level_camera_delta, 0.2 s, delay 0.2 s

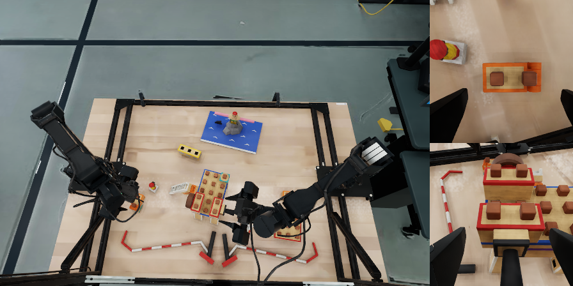R 34 849 157, -83 51 23, 26 -1 97, 69. L -318 948 218, 24 97 -8, -33 0 -94, 79. Camera 1034, 0 91 42, 100 0 0

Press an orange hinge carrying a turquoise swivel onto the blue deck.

R500500500500500500499 L502510499500499500501
